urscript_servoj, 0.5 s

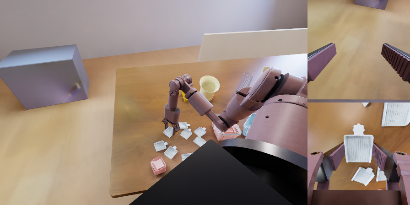R joints -80 68 107 -94 28 110 83, 435 -446 38, -1 -1 -100, -99 -16 1, 51. L joints -82 -99 95 -98 20 43 -25, 584 433 33, 75 -1 -67, -2 -100 -1, 81. Torso joints 135. Base. Head -37 41. Camera 48 -37 753, 60 -45 -66, -60 -80 0
servoj([-1.3926, 1.1921, 1.8646, -1.6492, 0.4857, 1.9283, 1.4428]) # right
rq_move(97) # right
servoj([-1.4304, -1.7236, 1.6645, -1.7128, 0.3439, 0.7446, -0.4361]) # left
rq_move(0) # left
set_torso([0.135])
set_base([0.000, 0.000, 0.0000])
set_head([-0.6480, 0.7198])

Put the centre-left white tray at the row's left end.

servoj([-1.2878, 1.1589, 1.7700, -1.4998, 0.5017, 1.8627, 1.2307]) # right
rq_move(121) # right
set_base([0.000, 0.000, -0.0003])
set_head([-0.6458, 0.7200])
